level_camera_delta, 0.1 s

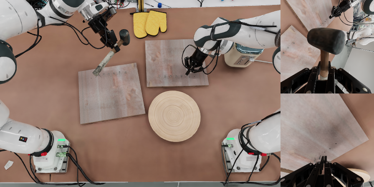R 264 976 502, -34 87 -36, 72 -1 -69, 6. L -142 742 518, 54 60 -59, 52 -79 -33, 26. Camera 1034, -3 93 35, 100 3 0

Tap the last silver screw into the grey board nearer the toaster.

R500500500500500500494 L500500500500500500475
